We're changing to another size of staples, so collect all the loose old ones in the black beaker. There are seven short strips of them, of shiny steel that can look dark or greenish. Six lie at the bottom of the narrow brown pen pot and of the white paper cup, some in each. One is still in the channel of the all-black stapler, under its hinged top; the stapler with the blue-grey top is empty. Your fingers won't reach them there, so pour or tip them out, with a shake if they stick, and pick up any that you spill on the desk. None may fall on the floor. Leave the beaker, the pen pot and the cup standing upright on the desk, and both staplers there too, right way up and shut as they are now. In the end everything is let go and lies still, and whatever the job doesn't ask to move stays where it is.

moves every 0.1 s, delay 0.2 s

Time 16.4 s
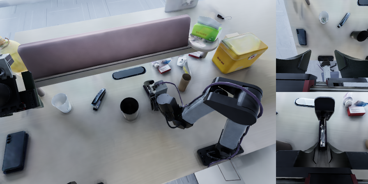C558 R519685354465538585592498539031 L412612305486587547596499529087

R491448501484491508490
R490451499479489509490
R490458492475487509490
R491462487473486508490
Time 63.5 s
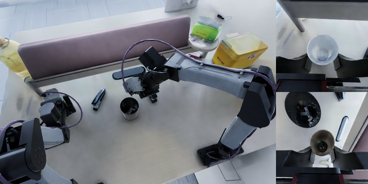C558 R505657348448585512461464585046 L402678345466532588593500536066

L501496502
L501496502
L501496502
L501496502
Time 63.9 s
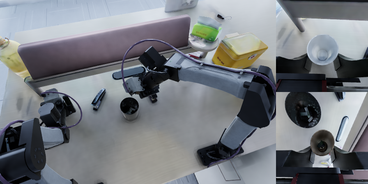C558 R505657348448585512461464585046 L402678345467532589594499535066

L501497502
L501497502
L501497502
L501497502
L501497502
L501497502
L500497502
L500497502
L500497502
L500497502
L500497501
L500497501501500501521
L500497501501500501521
L499497501501500501515
L499498501
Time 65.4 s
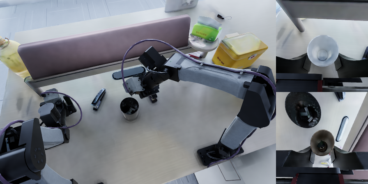C558 R505657348448585512461464585046 L402678345467532589594499535085

hold
hold
R498499502504496495500 L501498495
R497498504508491489500 L503497490
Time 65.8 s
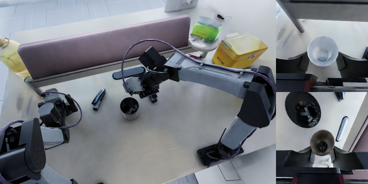C558 R505657348448585512461464585046 L402677345467531589594499535086

R498498504511488483500 L506494483
R505502504512487477500 L507486481
R511505503513487474500 L509479478
R514506503514487473500 L510479474
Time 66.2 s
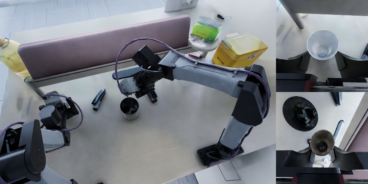C558 R498654349452586514450460576046 L404678340467533589594499535086

R516506503515487472500 L509477475494500498500
R515505504516488472500 L508474478487500496500
R514505504517488472500 L507472481482500494500
R514505504518489472500 L507475482478500492500
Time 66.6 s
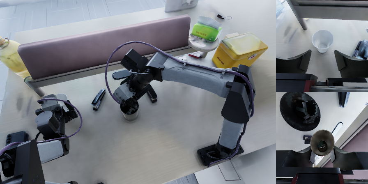C558 R496655350466592520432461562046 L406668333467530589594499535086

R514502504519489472500 L507482480474499491500
R514499505519490472500 L508487476471500490500
R514496506519491474500 L509485474473500490500
R515494506519493475500 L509481473476500492500
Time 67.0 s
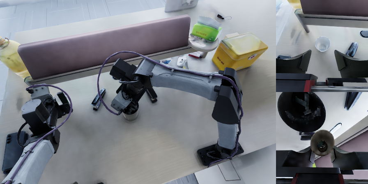C558 R493656349480593531418467547046 L407655333469543585594499535086

R516494506518494477500 L509489475482500494500
R516493506517495479500 L508497479487500496500
R516493506516496480500 L506503483490500497500
R515492507515496481500 L504500488493500498500
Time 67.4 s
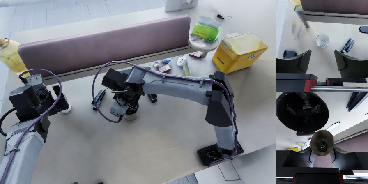C558 R492655349489589544411472535046 L408650329472557577594499535086

R514492506515496481500 L502494493497500500500
R514492505515496481500 L501491495
R514491504516497482500 L500491497
R513490503516497482500 L500493498
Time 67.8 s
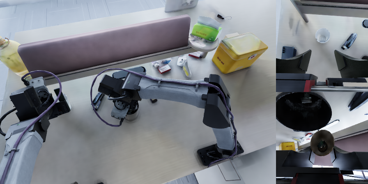C558 R491654349495585553407477528046 L409652327473562573593499536086

R513490503517497482500 L499496499
R513490503517497482500
R513490503518497482500
R513491503518498482500
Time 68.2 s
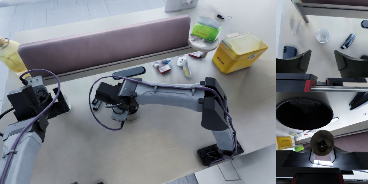C558 R489652347498579562404481521046 L409650326473562574593499536086

R512492501519498482500
R512493500520498481500
R512493498522497481500
R512492497523497481500
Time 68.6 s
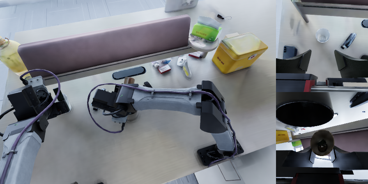C558 R488650346501571571402486516046 L409650326473562573594499535086

R511492496524498481500
R509489496525498483500
R510489495526498484500
R511489494526498484500
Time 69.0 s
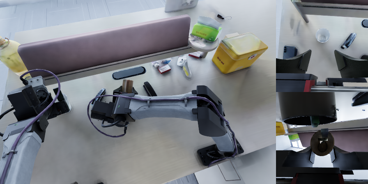C558 R487648343504558581401493510046 L409650326473562573594499535086

R510488493526499485500
R509487493525499487500
R509489494523500488500
R511490495521500488500
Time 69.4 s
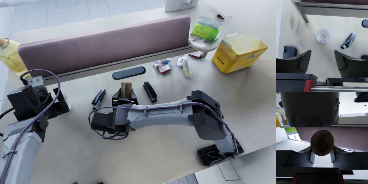C558 R487647340504543590400497506046 L409650326473562573594499535086

R511492500515501490500
R511494503510502491500
R511496507504502492500
R511497511500503493500
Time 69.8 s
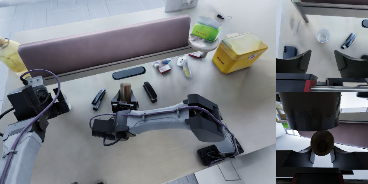C558 R487646338504536593400499505046 L409650326473562573594499535086

R512500515494504494500
R513501519489504496500
R516503521485505497500
R519506521482506497500
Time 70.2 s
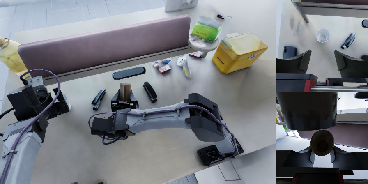C558 R486647340504542591400495506046 L409650326473562573594499535086

R521504519480506499500
R522504517478506501500
R525507514478507503500
R526504511478508505500
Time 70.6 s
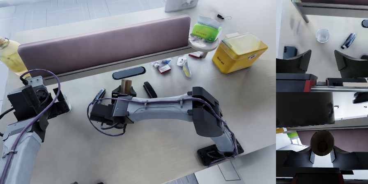C558 R487651346504561579401491512046 L409650326473562574594499535086

R526501508478509508500
R526497506479509510500
R527494504479510512500
R527493503480511513500
